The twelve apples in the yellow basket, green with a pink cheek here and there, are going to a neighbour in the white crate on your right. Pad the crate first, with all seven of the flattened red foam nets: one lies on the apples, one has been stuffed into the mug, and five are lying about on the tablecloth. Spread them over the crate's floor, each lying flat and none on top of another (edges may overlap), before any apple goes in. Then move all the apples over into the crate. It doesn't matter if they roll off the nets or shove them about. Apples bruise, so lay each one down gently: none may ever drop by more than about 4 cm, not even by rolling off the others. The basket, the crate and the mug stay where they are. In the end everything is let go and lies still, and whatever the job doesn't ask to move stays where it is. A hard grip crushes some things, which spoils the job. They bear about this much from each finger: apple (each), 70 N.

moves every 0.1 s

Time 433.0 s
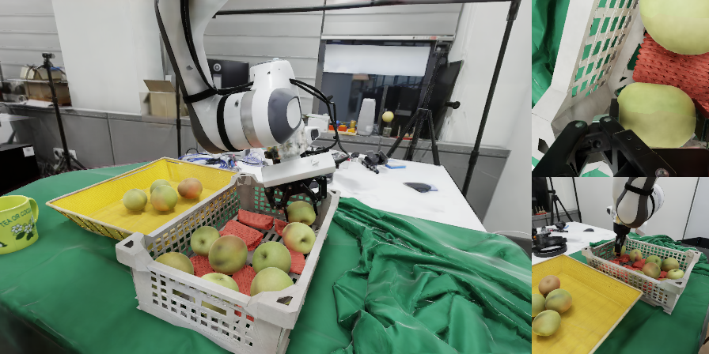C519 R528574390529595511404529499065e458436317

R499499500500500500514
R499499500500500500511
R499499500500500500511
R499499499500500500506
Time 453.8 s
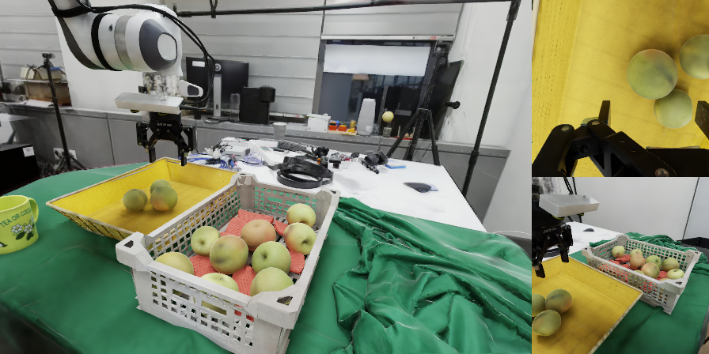C519 R440553414497600502400497509080e432422313

R478523531497500497500
R479524530497500497500
R480523529497500498500
R487520523497500498500
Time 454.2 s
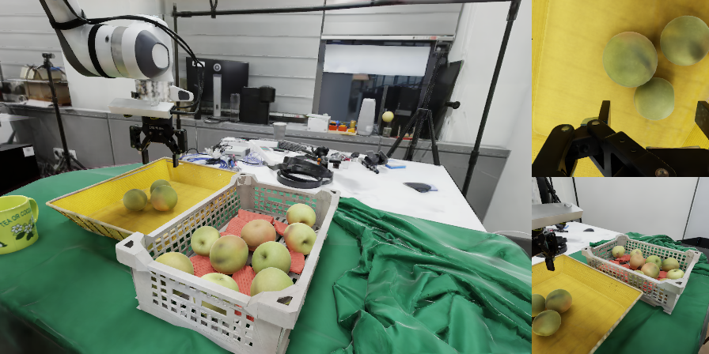C519 R432557421497600502400497508080e430428319

R492520519497501497500
R496521516497501497500
R497521513497501497500
R497520512498501497500
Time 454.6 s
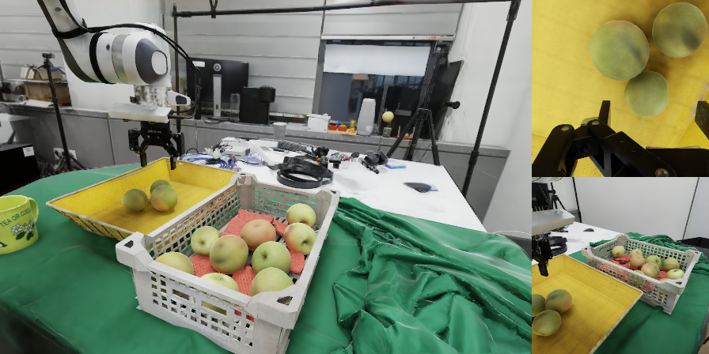C519 R429560424497600502400497507080e429431323

R497519511498501497500
R498518510498500497500
R498517511498500497500
R498517511498500497500
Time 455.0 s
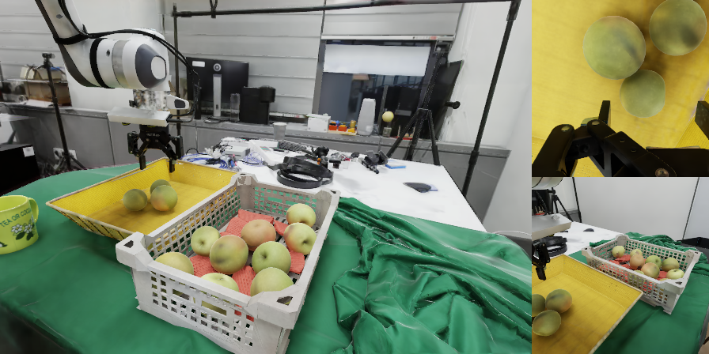C519 R428562426497600501400497507080e429433324

R499515509498501497500
R500513507498501497500
R502512506498501497500
R503511506498501497500
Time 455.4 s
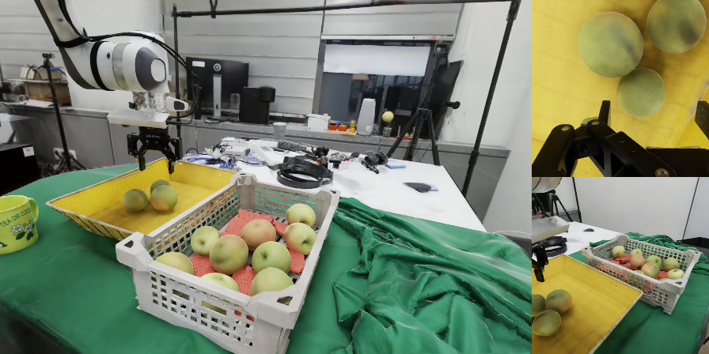C519 R427563427497600501400497507080e429434325

R503510505498501497500
R503510505498501497500
R502510504
R500507503
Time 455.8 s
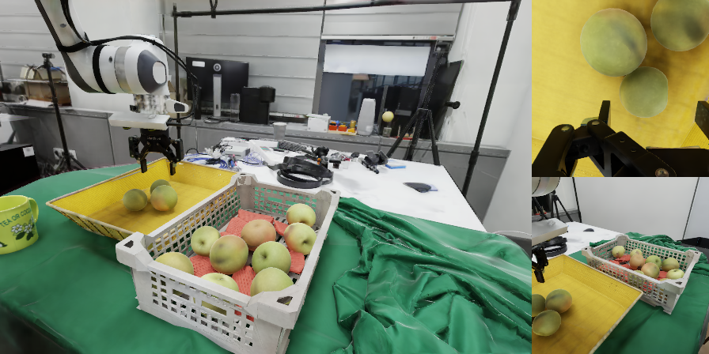C519 R428566427499600500400499507080e429436327

R500504502
hold
R501498500
R501497499
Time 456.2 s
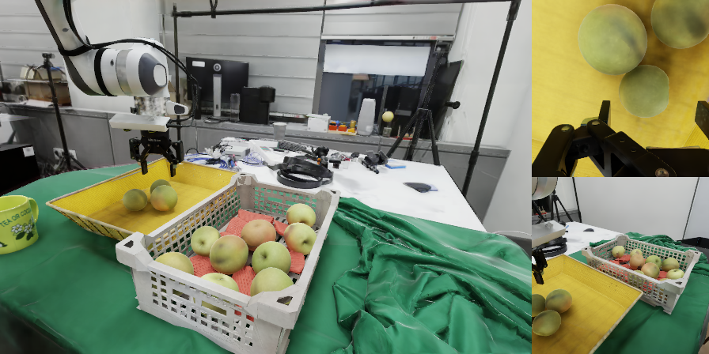C519 R428567428500600499400500508080e429438328

R501498498
R500498498
R500499497
R500499497
R500499497
R500499497
R500499497
R501508497500500500495
R502516497500500500495
R502523498
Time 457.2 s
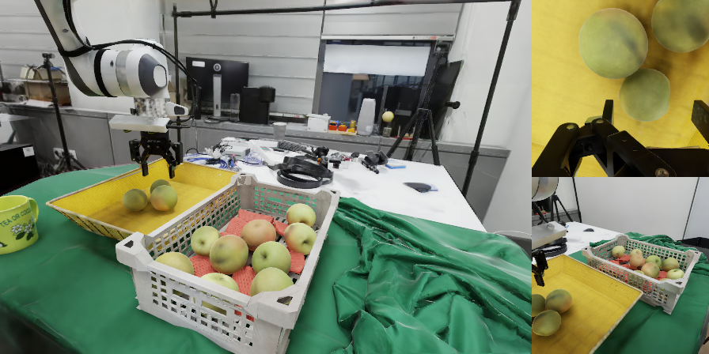C519 R428568427500600498400500508075e429438328

R502526501
R501527505
R501522507
R501519508
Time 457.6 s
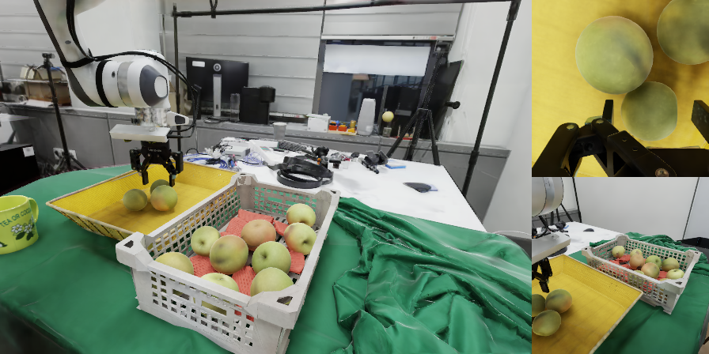C519 R428574425500600497400500508075e429440330

R501516509503500500500
R501515510503500500500
R501515510503500500500
R500515510503500500500
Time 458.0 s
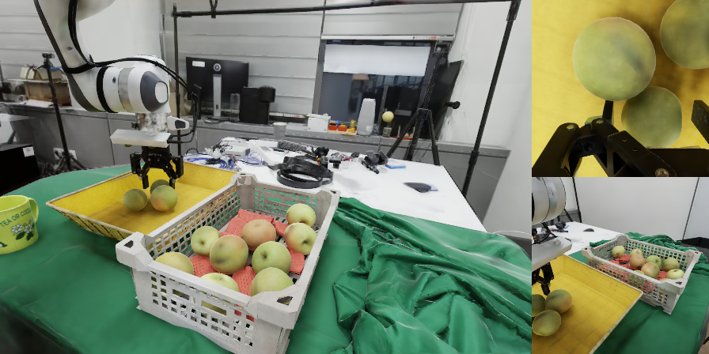C519 R428576425500600497400500508075e429442330

R500515511503500500500
R501512511
R501511510
R501509510
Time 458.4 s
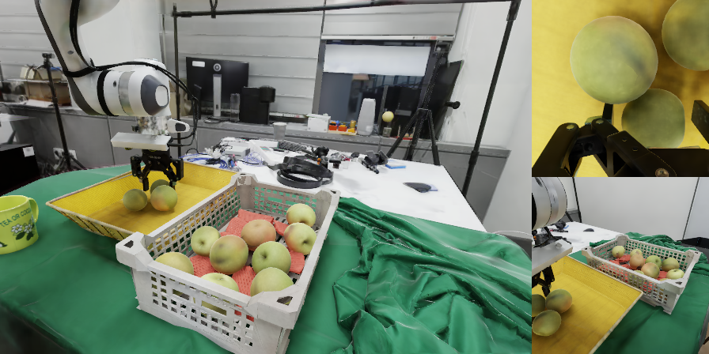C519 R428578425499600497400500508075e429443331

R500507511
R500507511
R500507511
R500506509
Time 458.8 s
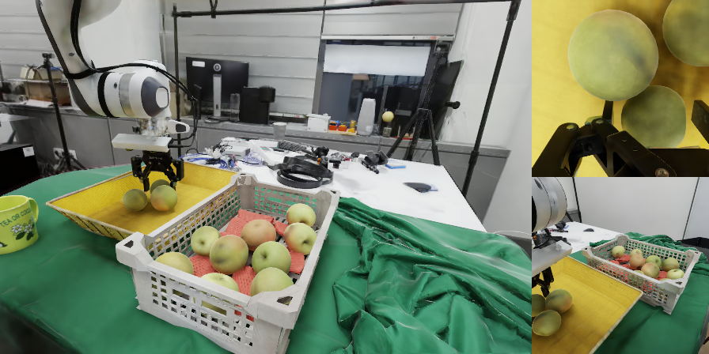C519 R428579426499600499400500508075e429443332

R501505506
R501502504
hold
hold
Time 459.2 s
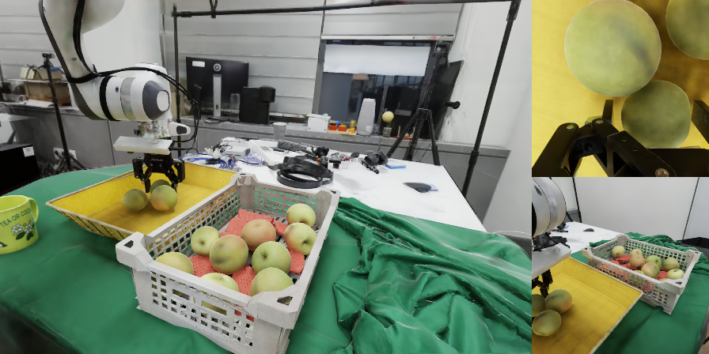C519 R428580428500600500400500508075e429445332

hold
R500499498
R500499498
R500499498
R500499498
R500499498
R500499498
R500499498
R500499498500500500460
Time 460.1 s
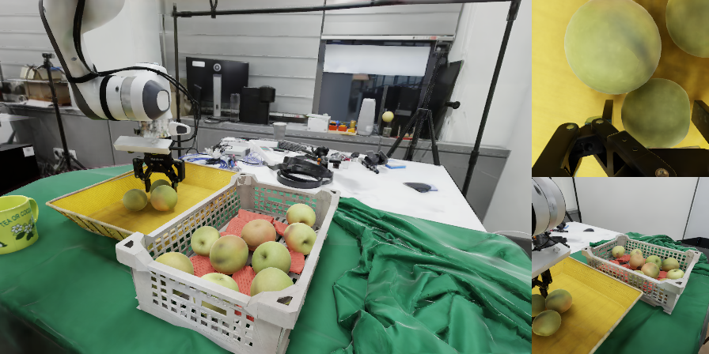C519 R428580428500600500400500508075e429445332

R500499498500500500460
R500499498500500500460
R500499498500500500460
R500499498500500500460
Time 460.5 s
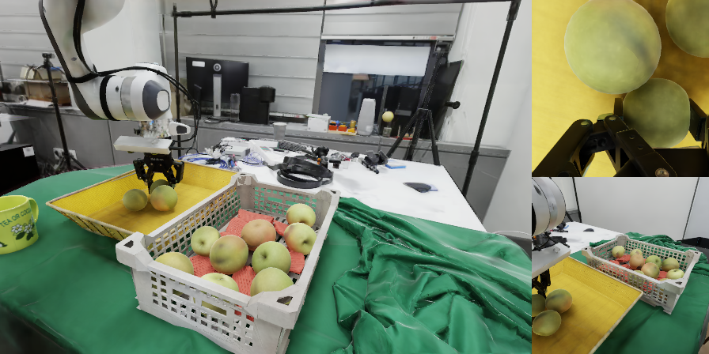C519 R428580428500600500400500508059e429445332

R500499498500500500460
R500499498500500500460
R500499498
R500499498
R500499498
R500499498
